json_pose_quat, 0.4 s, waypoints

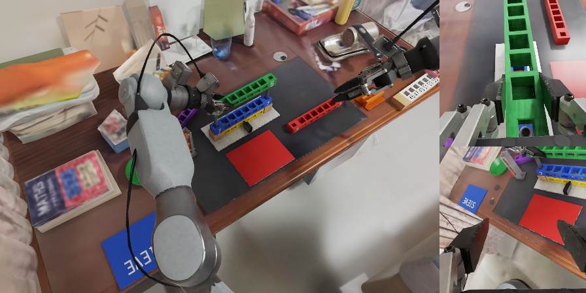R 508 -124 313, 33 70 -63, 54 -69 -48, 73. L 722 46 150, 10 -76 -64, -99 -14 0, 32. Camera 231 308 814, 47 -22 -86, -44 -90 -1
{"right": {"position": [0.508, -0.124, 0.313], "rotation": [0.335, -0.879, -0.207, -0.267], "gripper": 0.073}, "left": {"position": [0.722, 0.046, 0.150], "rotation": [0.280, 0.683, -0.594, 0.318], "gripper": 0.032}}

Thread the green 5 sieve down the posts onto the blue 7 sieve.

{"left": {"position": [0.722, 0.046, 0.127], "rotation": [0.281, 0.682, -0.595, 0.318], "gripper": 0.000}}
